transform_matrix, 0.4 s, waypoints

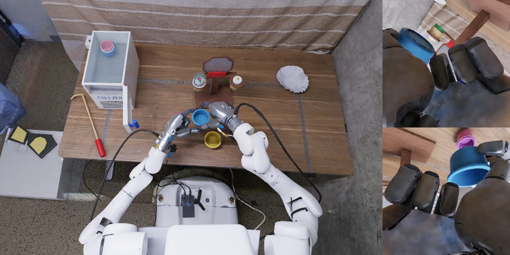R 491 -6 239, 4 45 -89, -100 7 -1, 74, tips -59 -122 234, -61 -210 235, -22 -142 136, 2 -144 130, 17 -149 127. L 491 6 207, 14 -96 -25, 99 15 -3, 59, tips -78 136 216, -80 209 217, -40 149 120, -16 154 117, 1 158 112. Camera 50 49 1221, 38 0 -93, 2 -100 1
right matrix: -0.057 -0.998 0.041 0.491 -0.889 0.070 0.453 -0.006 -0.455 -0.011 -0.890 0.239; gripper: 0.074; thumb: -0.059 -0.122 0.234; index: -0.061 -0.210 0.235; middle: -0.022 -0.142 0.136; ring: 0.002 -0.144 0.130; little: 0.017 -0.149 0.127
left matrix: -0.065 0.988 0.138 0.491 0.244 0.150 -0.958 0.006 -0.968 -0.029 -0.251 0.207; gripper: 0.059; thumb: -0.078 0.136 0.216; index: -0.080 0.209 0.217; middle: -0.040 0.149 0.120; ring: -0.016 0.154 0.117; little: 0.001 0.158 0.112

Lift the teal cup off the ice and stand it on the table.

right matrix: -0.057 -0.998 0.041 0.490 -0.889 0.070 0.453 -0.006 -0.455 -0.011 -0.890 0.238; gripper: 0.094; thumb: -0.062 -0.113 0.233; index: -0.066 -0.220 0.233
left matrix: -0.067 0.988 0.136 0.491 0.241 0.148 -0.959 0.006 -0.968 -0.032 -0.248 0.207; gripper: 0.043
